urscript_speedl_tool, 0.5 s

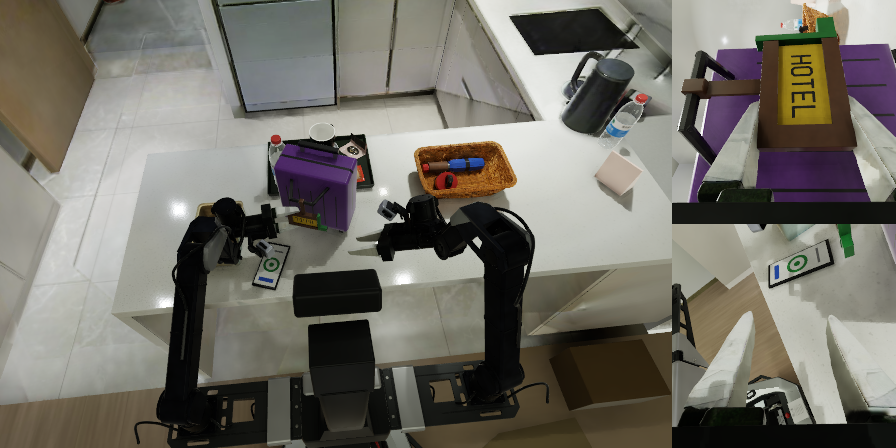R 36 860 502, -93 36 10, 25 41 88, 50. L -133 878 603, 98 -1 19, 1 100 -1, 58. Camera 1018, -2 83 55, 100 2 0

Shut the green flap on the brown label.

speedl(in_tool([-0.002, -0.001, -0.001, 0.01, 0.00, 0.01]), a=5) # right
rq_move(125) # right
speedl(in_tool([0.000, 0.000, 0.000, 0.00, 0.00, 0.01]), a=5) # left
rq_move(211) # left
